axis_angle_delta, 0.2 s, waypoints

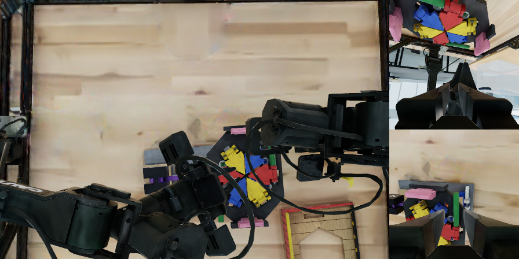R 27 -139 221, -1 26 -97, 6 -96 -26, 25. L -41 -43 285, 32 -76 -57, 91 41 -3, 13. Camera 3 -4 870, 5 3 -100, 0 -100 -3

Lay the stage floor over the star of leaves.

right position: 0.0 0.0 0.0; rotation: -0.57 -0.22 0.79 0.7; gripper: 2.6
left position: 0.0 2.0 2.0; rotation: -1.00 -0.02 -0.06 0.6; gripper: 1.2
